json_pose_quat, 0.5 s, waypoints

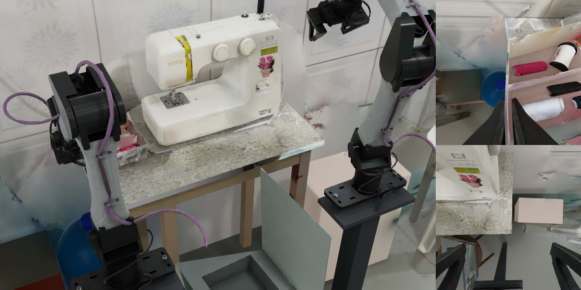R 272 -346 315, 47 0 -89, -1 -100 0, 90. L 396 283 82, 71 -14 -69, -9 -99 11, 7. Camera -711 441 903, 71 -35 -61, -44 -90 0
{"right": {"position": [0.272, -0.346, 0.315], "rotation": [0.001, -0.971, 0.004, -0.240], "gripper": 0.090}, "left": {"position": [0.396, 0.283, 0.082], "rotation": [0.070, 0.918, -0.018, 0.390], "gripper": 0.007}}

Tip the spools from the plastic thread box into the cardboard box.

{"left": {"position": [0.396, 0.282, 0.083], "rotation": [0.072, 0.916, -0.019, 0.394], "gripper": 0.000}}
